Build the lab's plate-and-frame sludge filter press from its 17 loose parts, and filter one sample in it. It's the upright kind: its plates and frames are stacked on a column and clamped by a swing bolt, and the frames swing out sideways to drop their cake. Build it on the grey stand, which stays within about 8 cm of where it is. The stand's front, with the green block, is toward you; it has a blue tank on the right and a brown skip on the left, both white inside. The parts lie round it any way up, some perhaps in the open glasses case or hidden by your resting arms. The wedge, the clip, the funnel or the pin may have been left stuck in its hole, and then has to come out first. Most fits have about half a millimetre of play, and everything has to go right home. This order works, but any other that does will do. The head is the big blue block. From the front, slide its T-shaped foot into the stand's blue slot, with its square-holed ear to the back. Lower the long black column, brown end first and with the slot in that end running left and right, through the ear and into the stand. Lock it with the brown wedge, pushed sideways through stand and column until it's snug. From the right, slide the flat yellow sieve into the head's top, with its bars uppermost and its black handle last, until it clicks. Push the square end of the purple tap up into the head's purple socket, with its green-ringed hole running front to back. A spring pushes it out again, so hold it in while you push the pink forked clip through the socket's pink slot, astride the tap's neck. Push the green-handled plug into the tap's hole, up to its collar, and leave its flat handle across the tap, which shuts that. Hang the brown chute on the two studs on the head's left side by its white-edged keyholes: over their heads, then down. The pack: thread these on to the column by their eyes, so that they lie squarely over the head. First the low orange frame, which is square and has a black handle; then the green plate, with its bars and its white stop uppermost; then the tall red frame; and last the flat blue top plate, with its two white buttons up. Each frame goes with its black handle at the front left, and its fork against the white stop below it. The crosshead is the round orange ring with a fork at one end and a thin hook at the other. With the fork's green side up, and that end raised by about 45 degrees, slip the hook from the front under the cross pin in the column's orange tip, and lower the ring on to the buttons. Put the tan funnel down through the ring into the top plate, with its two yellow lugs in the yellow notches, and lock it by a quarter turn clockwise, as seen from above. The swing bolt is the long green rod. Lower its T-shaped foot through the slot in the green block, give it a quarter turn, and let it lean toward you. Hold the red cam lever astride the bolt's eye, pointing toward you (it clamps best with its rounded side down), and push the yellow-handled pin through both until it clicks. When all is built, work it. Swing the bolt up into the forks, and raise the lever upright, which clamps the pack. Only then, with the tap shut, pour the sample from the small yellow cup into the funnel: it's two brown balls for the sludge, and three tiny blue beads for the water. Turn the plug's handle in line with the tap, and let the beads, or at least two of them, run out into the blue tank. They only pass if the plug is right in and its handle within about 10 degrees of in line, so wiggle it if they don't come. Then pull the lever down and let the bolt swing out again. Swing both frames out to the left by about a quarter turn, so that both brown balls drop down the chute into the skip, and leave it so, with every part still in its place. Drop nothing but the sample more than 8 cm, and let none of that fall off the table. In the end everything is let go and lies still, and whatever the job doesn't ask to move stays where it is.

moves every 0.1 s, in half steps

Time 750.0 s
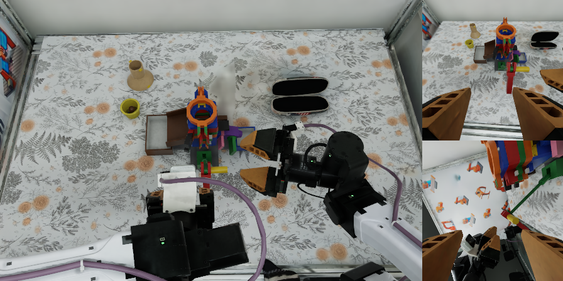C565 R513658312403511523505596473092 L484659295494566574600503506063

R479458505494488492500 L474510529492506496500
R479456505495488493500 L478506528491506491500
R480460507493488493500 L480506531493506490500
R481462508493488493500 L483508532492508489500
R480460507493488493500 L486510532492508489500
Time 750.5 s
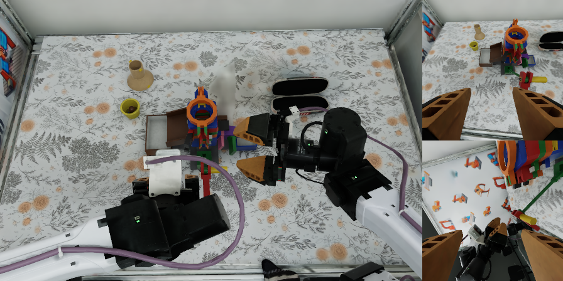C565 R510649315403516516511595471092 L476660303491568573600506507063

R481458504494486495500 L489510533492508489500
R481458504494486495500 L493508535493508487500
R481458504494486495500 L491508536495510489500
R481458504493486493500 L493508535496510488500
R481458501493486493500 L494508536497510485500
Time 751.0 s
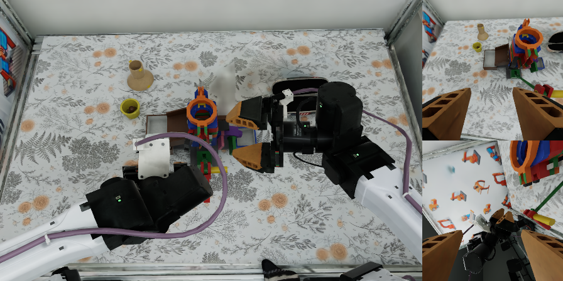C565 R507642317402519511515594471092 L471661310490570571599507507063

R481458501494488492500 L497506537497510485500
R482460498493488493500 L499506540497510485500
R482460498493486493500 L499504540498510484500
R483460500493486493500 L499504540498510484500
R483460500493486493500 L502506540501512484500
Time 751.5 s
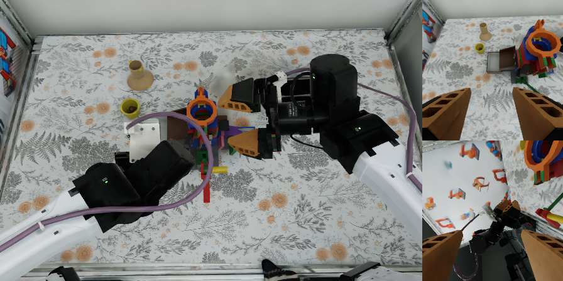C565 R504634320403523504521593470092 L465664318489572568599508508063

R483460497493486493500 L503504542501512484500
R482462496491486494500 L504504544501512484500
R484462494491486494500 L505502545503510483500
R484462494491486494500 L505506545503512483500
R484462494491486494500 L507510547501512484500
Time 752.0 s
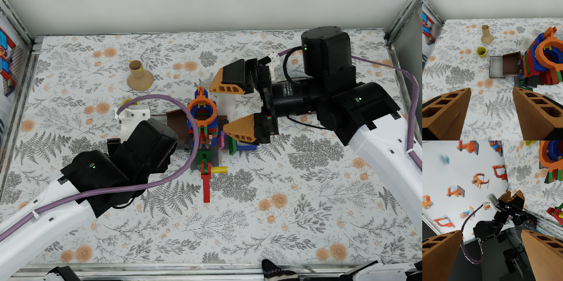C565 R501627323403526499525592471092 L461664325490573568599507508063

R485464493491486494500 L508514546501512487500
R487468492491488494500 L513514545501512487500
R487472489488488494500 L516510543502512486500
R487474489488488494500 L514508544504512485500
R487472489489488495500 L513504545504510485500
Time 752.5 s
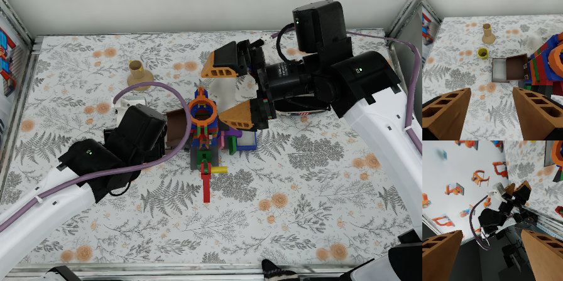C565 R498619325405529493530591471092 L457668331490575565599507508063

R487474489489488495500 L514504547507510485500
R487474489489488495500 L514502547507510485500
R487472489489488495500 L515498548508510484500
R492484486489490495500 L508502566507510485500
R496494481489492495500 L502506585507510485500
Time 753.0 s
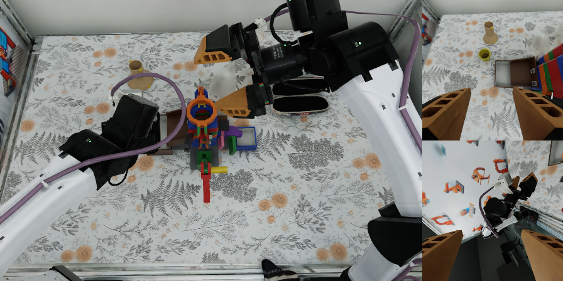C565 R496614327406531489533590472092 L454672337488577562599508508063

R499502478488494497500 L498506600508510484500
R497500482492494499500 L509490582512512482500
R495496486493494500500 L513486584514514482500
R493496487493494500500 L514486591514514482500
R495496489494496502500 L508496607514514482500
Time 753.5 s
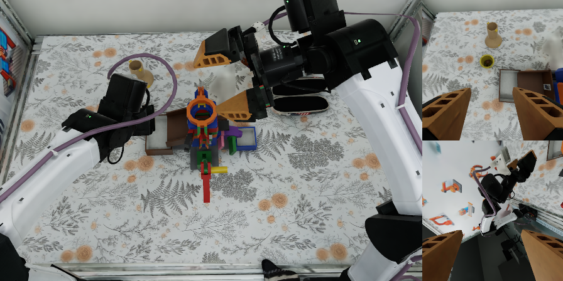C565 R496615325406532486534589470092 L449677350488580559599508509063

R497498492 L507492586514512482500
R499498496 L509494585516512484500
L512490592516514484500
L510496611516512484500
L507494589516510484500
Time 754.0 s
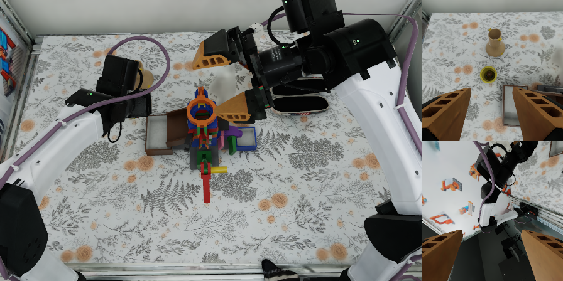C565 R496614324406531485534589470092 L446682362489581558599507508063

L507496586515512487500
L511498591515512487500
L509502612515512487500
L508500587515510487500
R502496499 L510502579515510487500
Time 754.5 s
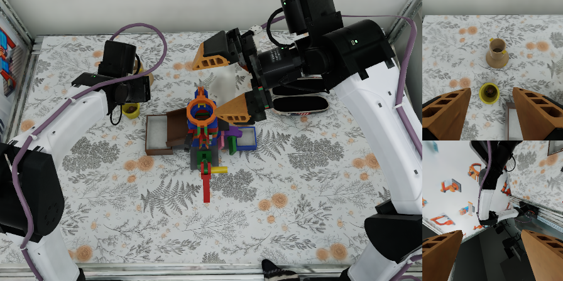C565 R496615324406531485535588467092 L443688375489582557599507509063

R502494499 L514498574515512487500
R502494499 L515494583517512486500
R502494499 L512498575515510487500
R502494499 L511494561513510488500
R502494499 L515492556513510488500
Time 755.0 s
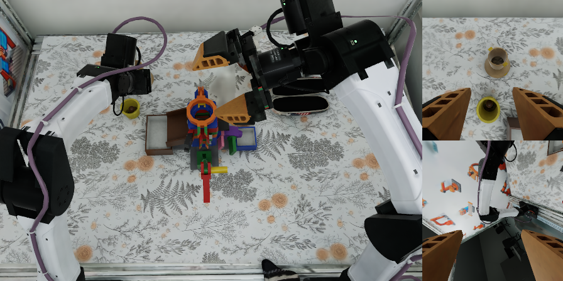C565 R496615325406531485535588467092 L443692383490581557599507508063

R502492499 L514490551513510488500
R502494499 L512492548513510488500
R502494499 L511496543512510489500
R502494499 L511496543512510489500
L513494545513508488500
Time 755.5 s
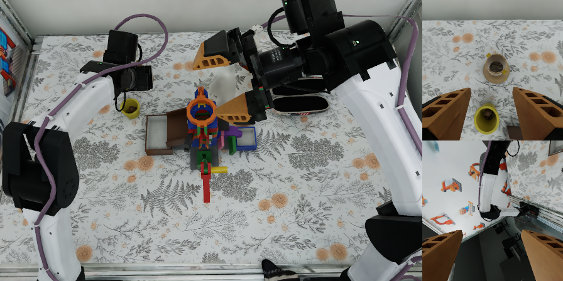C565 R496615324406531485534588468092 L443693387490581558599507508063

L513494542513508488500
L512490538512508489500
L511486536513508488500
L510484532513508488500
L511486529511508487500
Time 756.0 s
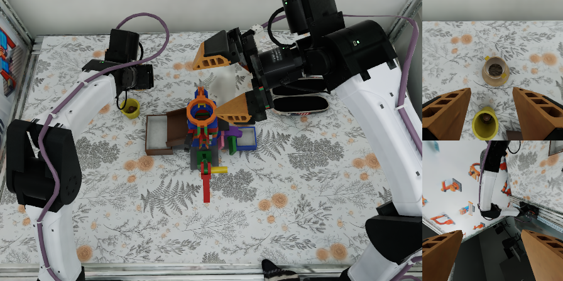C565 R496615324406531485534588468092 L444694389490581558599507508063

L511486529512508489500
L510486527512508489500
L509488526510508490500
L509490523510506490500
L510492517508506494500
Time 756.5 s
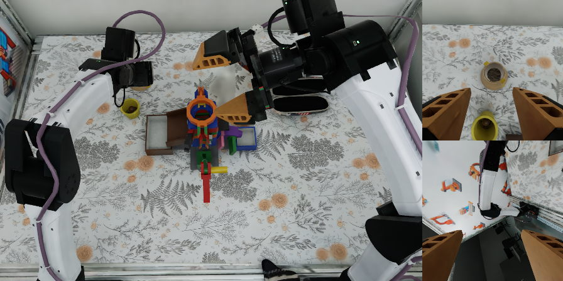C565 R496615324406531485534588468092 L444693391495580560600502506063

L510492510505504497500
L506494505
L501496502
hold
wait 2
L498510511500502500500
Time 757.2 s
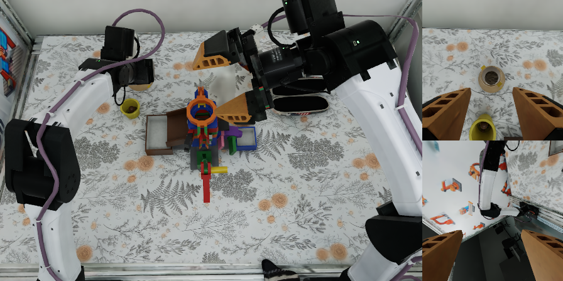C565 R496615324406531485534589468092 L445692393497578562600501504063

L498520521502504499500
L497520520
L496524518
L495518521
L498508521
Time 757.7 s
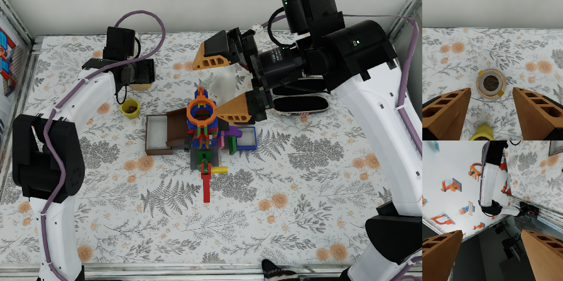C565 R496615324406531485534589468092 L445697396498578562600500502063

L497510517
L497512512
L497512512
L495510511
L495510511
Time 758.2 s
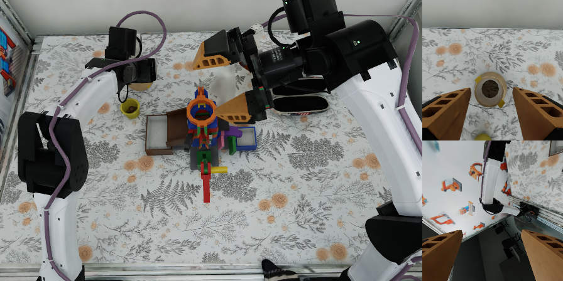C565 R496614324406531485534589469092 L445699399498578562600500502063

L495510511
L495510511
L495510506
L495506503
L497502502
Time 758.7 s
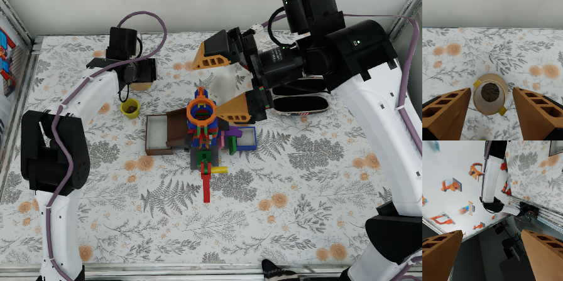C565 R496614324406531485534589469092 L445701400498578562600500502063

L497500502
L497500502
L496500501
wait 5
L502504499
L500508497
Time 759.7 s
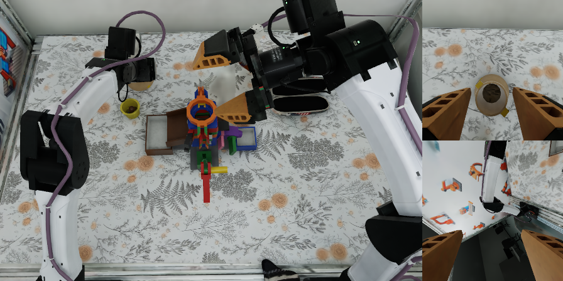C565 R496614324406531485534589469092 L444700400498578563600500503063

L500508497
L500508497
L501510494
L500512493
L500512493498500501464
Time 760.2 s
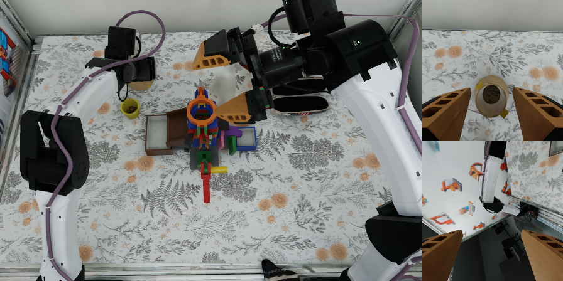C565 R496614324406531485534589469092 L445700401499577564600500503055

L500512493498500501464
L500512493497500502481
L499514491496500501489
L499512491496500501488
L499512491496498501488
L499496491
L499482491
L499458491
L499434491
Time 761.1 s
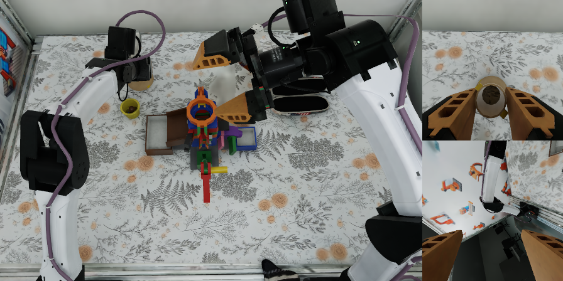C565 R496614324406531485534589469092 L445700401499577563600500502039

L499434491
L500436497
L502444499
L502444503
L502442506509500499490
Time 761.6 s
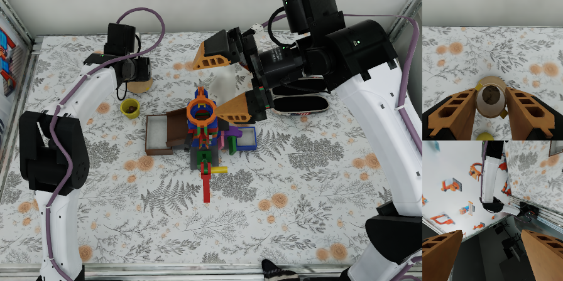C565 R496614324406531485534589469092 L444699399498580560600501502039

L501440509509500499490
L501444509509500499490
L501446509509500499490
L501458504507500500490
L500472500
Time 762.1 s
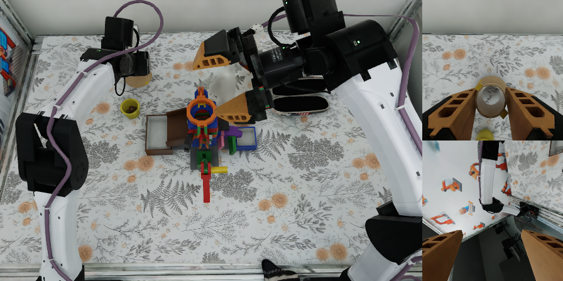C565 R496614324406531485534589469092 L445694400498579561600500502039

L500486500
hold
hold
L498504501
L498504501
L498504501
L498504501
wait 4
L511468470514506500490
L524434441528512497490
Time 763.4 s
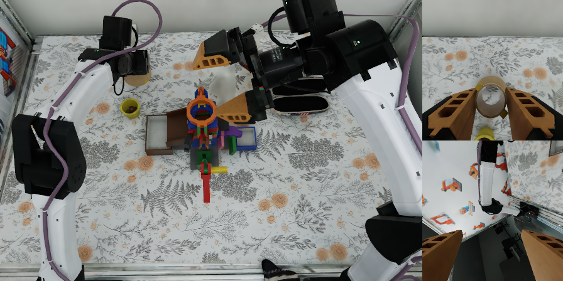C565 R496614324406531485534589469092 L444691400499578563600500502039

L531404416544516496490
L549370428560520494490
L560362440569524493490
L559376441567524491490
L552392436563524492490
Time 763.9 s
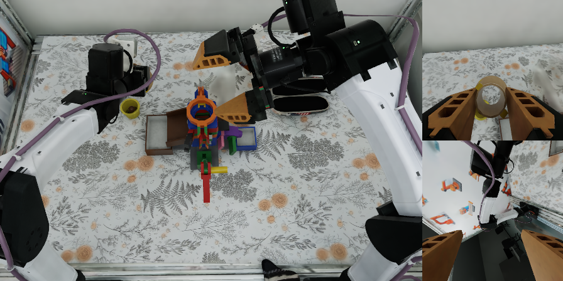C565 R496614324406531485534589469092 L451672377508558581599500490039

L550398430563524492490
L553396426563524492490
L555390422565524491490
L553388420565526491490
L551390417563526492490
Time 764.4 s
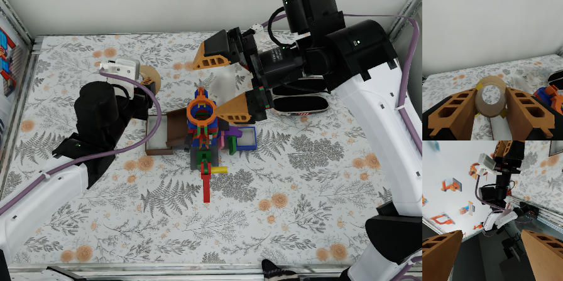C565 R496614324406531485534589469092 L459655361521529593597503477039

L549394413563524492490
L553396408563526492490
L550400405561526493490
L546402403561524493490
L544404400561524493490
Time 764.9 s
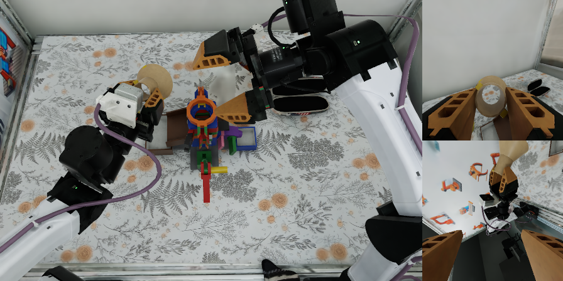C565 R496614324406531485534589469092 L468638343536497593593510464039

L544408397561524493490
L540412395561524493490
L539414393560522494490
L533426402554520493490
L526440415547518493490
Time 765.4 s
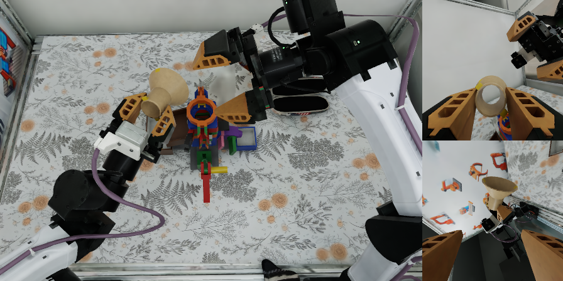C565 R496614324406531485534589469092 L476623325547467582588520457039

L518456433538514495490
L515470445530512498490
L516480450526512499490
L513488453522512499490
L514496458520512500490
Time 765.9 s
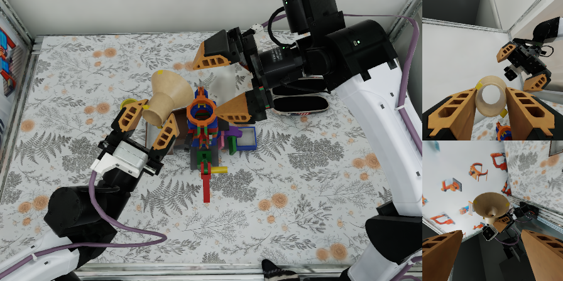C565 R496614324406531485534589469092 L478616318550455574587524457039

L514498461517512500490
L513500463516510501490
L513502463516510501490
L514504465514510502490
L511508470511510502490
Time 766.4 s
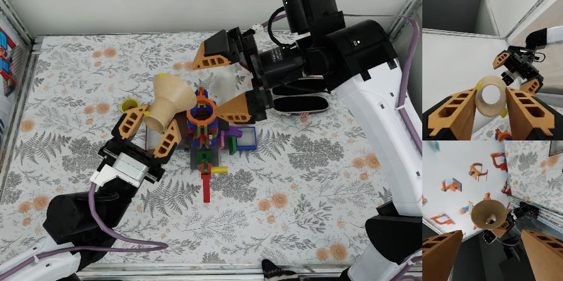C565 R496614324406531485534589469092 L480614314551449569586527456039

L510510476508510501490
L508514480507508503490
L509514481506508501490
L510516483504508502490
L510516483504508502490
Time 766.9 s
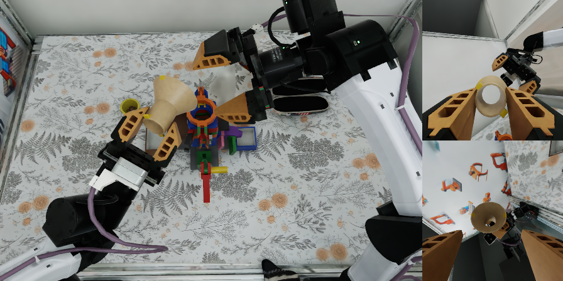C565 R496614324406531485534589469092 L480613313551448568586527456039

L509514489502506503490
L507508493
L505504497
L503504500
L502506503
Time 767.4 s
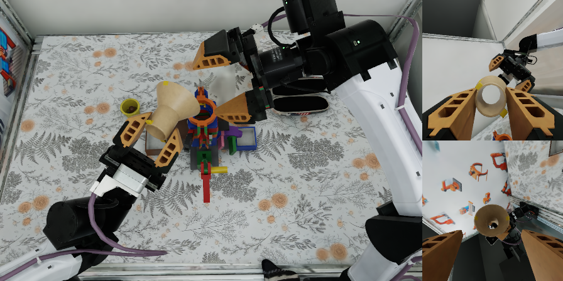C565 R496614324406531485534589469092 L481614311554447565584529454039

L502506503
L501506504
L501506504
L501506504
L501504504
L500504503
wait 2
R492502499502500499500
R483504497503500498500
R478506496
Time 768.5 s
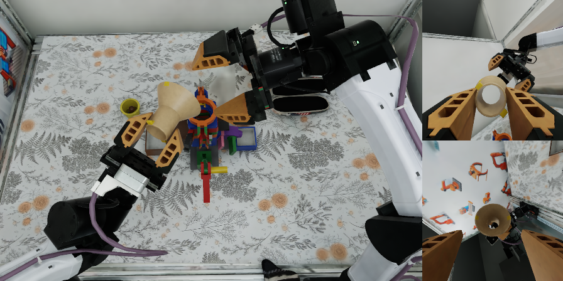C565 R496614324406531485534589469092 L481615311554447565584529454039

R470508497504502495500
R471508501507502495500
R471510504507504495500
R470510507508504497500
R470512509508506497500
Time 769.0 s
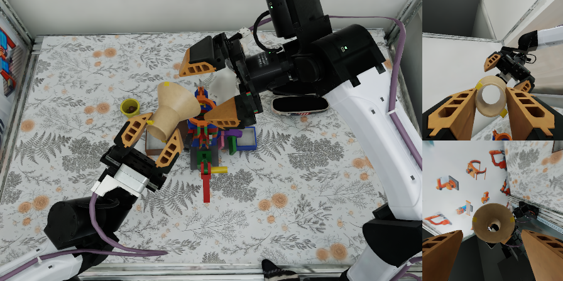C565 R491615322407533484537588471092 L481615311554447565584529454039

R471514508507506495500
R474514509505506497500
R477510509506504498500
R477512509504504499500
R477514509
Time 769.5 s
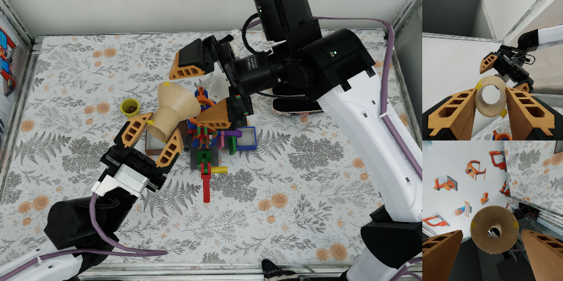C565 R487616321407534485537588472092 L481615311554447566584529454039

R476516507
R476514507
R476512507504504499500
R476510507504504499500
R476512507504504499500
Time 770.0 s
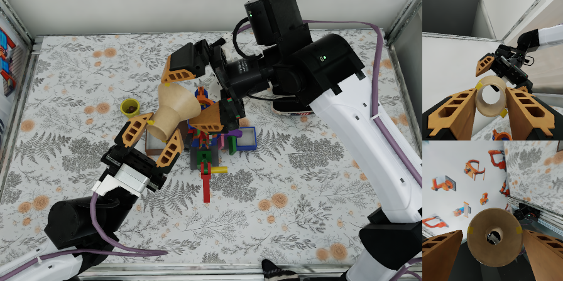C565 R484617321408535485538588471092 L481615311554448566584529454039

R477514509
R480512510
R484510512
R487510512
R488510511
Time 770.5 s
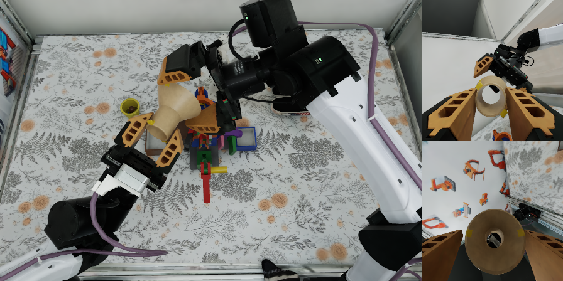C565 R483618320408535485538588471092 L481615311554448566584529454039

R488510511
R488510511
R490506510
R496502508
R497502507
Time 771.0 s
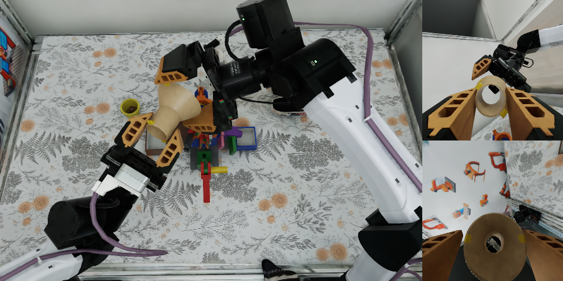C565 R481619321407535486538588472092 L481615311554448566584529454039

R498502504
R500502503
hold
hold
hold
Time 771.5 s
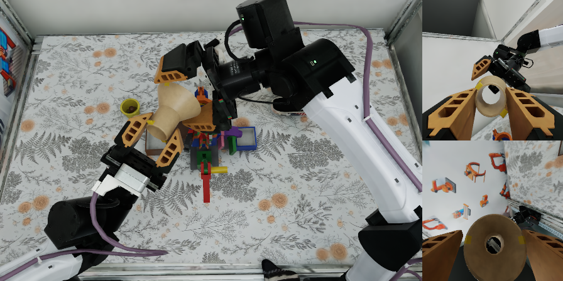C565 R481619322407535487538588472092 L481615311554448566584529454039

hold
R501506502
R502512503497498500500
R502510503
R504506502
R504502499
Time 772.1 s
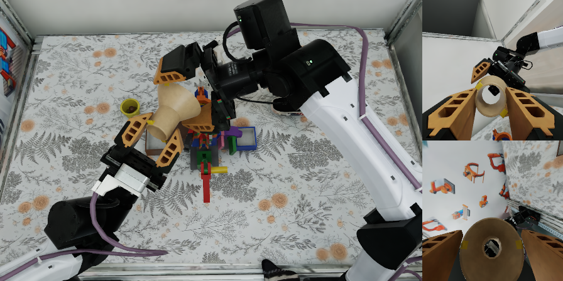C565 R481620322408536486538588472092 L481615311554448566584529454039

R505498497
R505498497500498503477
R506498498500498503477
R505496497500498503487
R504494492501496502490
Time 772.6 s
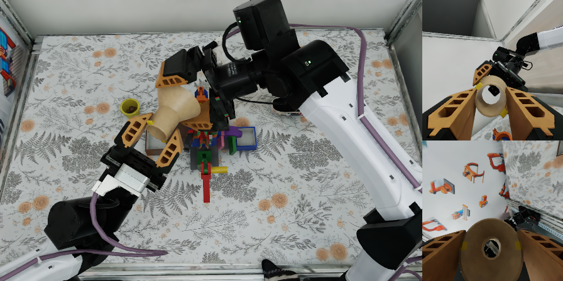C565 R481621322408536486538588471080 L481615311554448566584529454039

R504494492501496502490
R504494492501496502490
R504494492
R503494493
R503494493
R503494493
R503494493
R503494493
R503494493
R504496495
R502496496
R502496496
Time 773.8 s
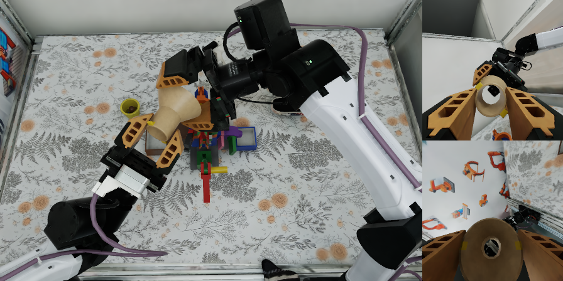C565 R481621322408535485538588472080 L481615311555447565584530454039

hold
hold
L501500502500500500514
L501500502500500500512
L501500502500500500509
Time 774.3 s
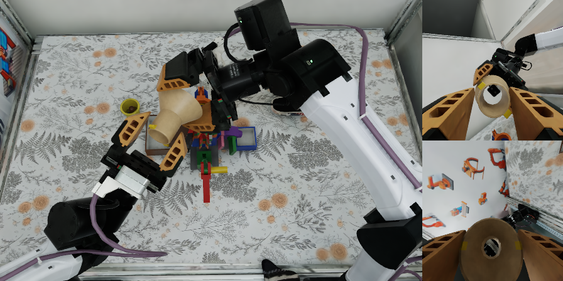C565 R481620321408535483538589474080 L481615311555447565583530454051

R497498507497506500490
R497498510496508498490
R497498510496508498490
R497498510497506500490
R497498510
